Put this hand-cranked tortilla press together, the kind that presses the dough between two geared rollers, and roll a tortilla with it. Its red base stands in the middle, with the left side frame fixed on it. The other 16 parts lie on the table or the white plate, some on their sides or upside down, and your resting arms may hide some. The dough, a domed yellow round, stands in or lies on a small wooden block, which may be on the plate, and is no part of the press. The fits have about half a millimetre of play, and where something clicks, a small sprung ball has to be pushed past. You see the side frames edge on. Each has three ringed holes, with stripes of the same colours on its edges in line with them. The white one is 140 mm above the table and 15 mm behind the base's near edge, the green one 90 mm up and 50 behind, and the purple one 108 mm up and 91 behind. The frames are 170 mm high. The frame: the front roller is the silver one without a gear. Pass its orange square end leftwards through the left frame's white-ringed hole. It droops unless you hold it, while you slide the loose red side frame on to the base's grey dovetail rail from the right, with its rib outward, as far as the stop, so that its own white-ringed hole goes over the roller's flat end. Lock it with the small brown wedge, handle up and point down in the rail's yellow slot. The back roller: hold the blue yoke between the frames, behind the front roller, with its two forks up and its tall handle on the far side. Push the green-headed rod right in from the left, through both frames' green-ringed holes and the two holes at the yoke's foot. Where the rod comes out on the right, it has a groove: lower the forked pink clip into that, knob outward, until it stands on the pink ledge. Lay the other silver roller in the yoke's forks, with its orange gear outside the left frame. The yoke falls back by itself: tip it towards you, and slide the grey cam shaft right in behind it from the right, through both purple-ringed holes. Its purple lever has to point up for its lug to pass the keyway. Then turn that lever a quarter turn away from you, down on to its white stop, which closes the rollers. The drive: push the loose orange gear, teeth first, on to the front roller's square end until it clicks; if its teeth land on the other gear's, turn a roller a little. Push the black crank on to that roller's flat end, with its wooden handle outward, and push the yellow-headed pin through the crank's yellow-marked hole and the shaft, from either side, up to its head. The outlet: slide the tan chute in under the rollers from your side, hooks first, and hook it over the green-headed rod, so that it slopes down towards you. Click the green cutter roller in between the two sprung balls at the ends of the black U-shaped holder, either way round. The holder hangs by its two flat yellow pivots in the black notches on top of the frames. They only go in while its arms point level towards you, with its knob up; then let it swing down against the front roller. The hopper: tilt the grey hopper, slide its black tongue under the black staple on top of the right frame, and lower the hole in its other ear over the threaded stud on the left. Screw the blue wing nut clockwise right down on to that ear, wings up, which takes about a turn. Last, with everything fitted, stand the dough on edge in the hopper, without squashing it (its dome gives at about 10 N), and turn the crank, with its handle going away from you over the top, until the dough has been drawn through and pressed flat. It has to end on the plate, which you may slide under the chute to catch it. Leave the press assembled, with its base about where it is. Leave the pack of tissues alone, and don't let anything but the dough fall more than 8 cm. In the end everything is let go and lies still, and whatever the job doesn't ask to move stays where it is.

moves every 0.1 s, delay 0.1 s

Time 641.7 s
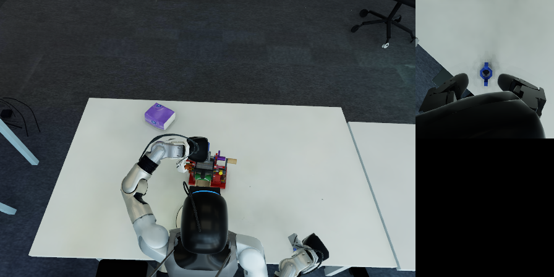C556 R591749298485598514573501568042e546724251 L490709376485585551597523489002e443690334

R503498497 L502504500
R503498497 L501504499
R503498497 L501504499
R503498497 L501505499
R503499497 L500505500
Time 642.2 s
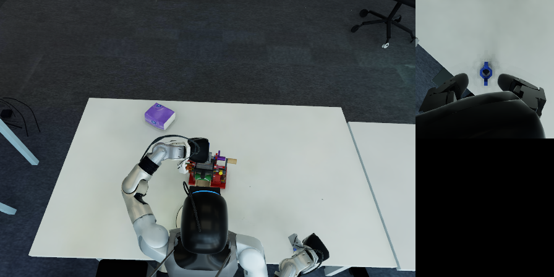C556 R591749298486598514574501568042e546724251 L491710376486585551597522490002e443691334

R502500498 L500504500
L500503500
L500502499
L499502499
L499502499
L499502500
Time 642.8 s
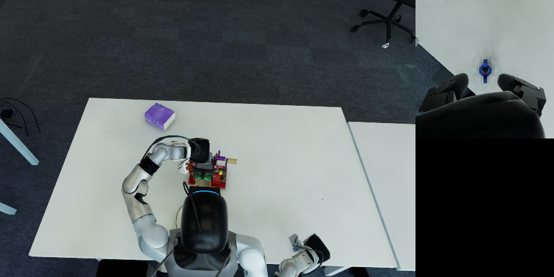C556 R592749298487598514574500567042e546724250 L492711376485585551597523490002e444692334

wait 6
L500501499501500499500
L502502499
L503501499
L504502499
L504502498
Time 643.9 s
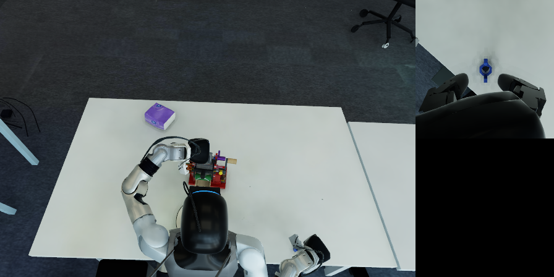C556 R592749297487598514574500567042e546724250 L492711376486584552597522491002e443692334

L505502498
L503501499
L503501499
hold
hold
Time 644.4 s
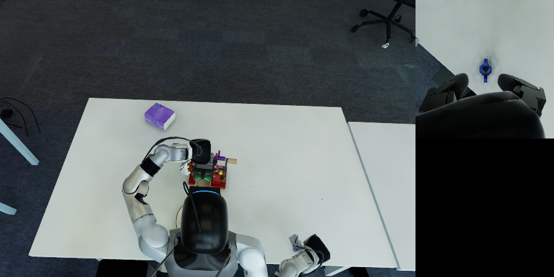C556 R592749297487598514574500567042e546724250 L493712375486584552597522490002e444693334

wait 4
L500502500500500497500
L499504500500499495500
L499504500500499495500
L499502500501500496500
L499501500500500497500
L499501499500500497500
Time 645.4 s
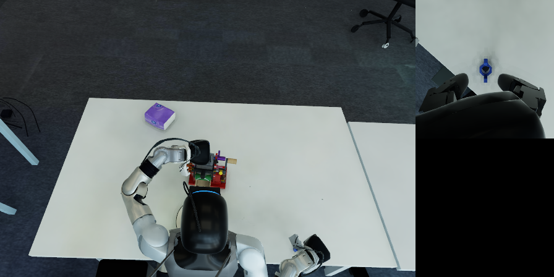C556 R592749297487598514574500567042e546724250 L493713375492586551598515491002e442695333

L499501499500500497500
L500501500500500497500
L500501500500501497500
L500501501500501497500
L499502501500500496500
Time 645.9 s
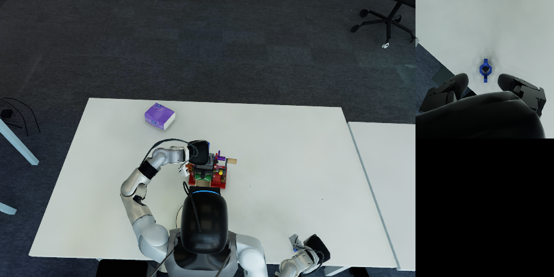C556 R592749297487598514574500567042e546724250 L493714375495586550599511491002e441696333

L498502501500500496500
L499501500
hold
L499501500
L499502500500500498500
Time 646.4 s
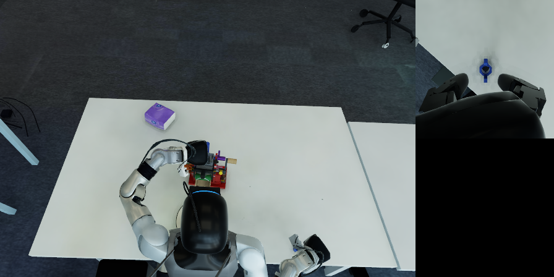C556 R592749297487598514574500567042e546724250 L493714375498587550599508491002e441697332

L499502500500500497500
L499503499500500496500
L499502500500500497500
L499502500500500497500
L499502500500500497500
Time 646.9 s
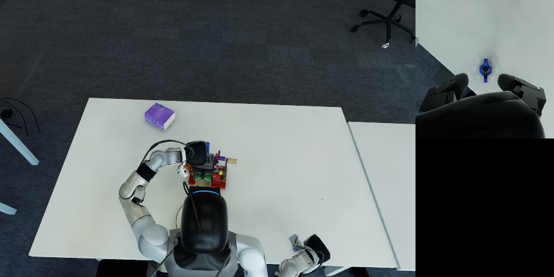C556 R592749297487598514574500567042e546724250 L493715375502587549600503491002e440699331

L499502500500500497500
L498502500500500497500
L498502500500500497500
L498501500
L499501500
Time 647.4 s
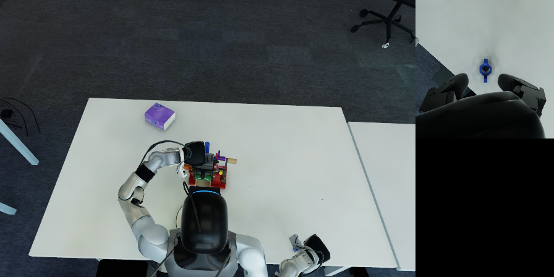C556 R592749297487598514574500567042e546724250 L493716375506587549600498491002e439700331

L499502500
L498502500
L498501500
L498502500
L499502500
L499501500
L498502500
L499501500
L499502500
L498502500
L498501500
L498501500
L499501500
L499502500
L498502500
L498501500500500500514
L498501500500500500513
L499502500500500500508
L499500500500500500507
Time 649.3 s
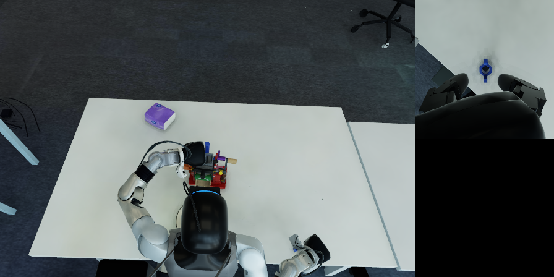C556 R592749297487598514574500567042e546724250 L493716375506587549600498490005e439700331

L499500501500499500506
L499500500500499500505
L499500500500499500505
L499500500500500500505
L499500500500500500505
L499500500500500500505
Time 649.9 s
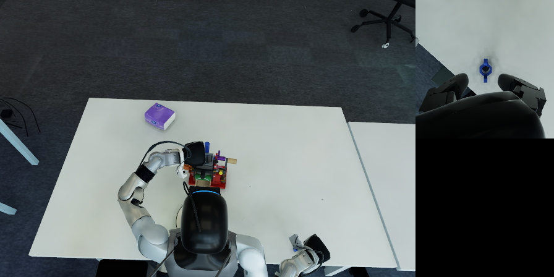C556 R592749297487598514574500567042e546724250 L493716375506587549600498491005e439700331

L499500500500500500505
L498500501500500500505
L499500501500500500505
L498500501500499500505
L498500500500499500505
L499500500500499500505
L498500501500499500505
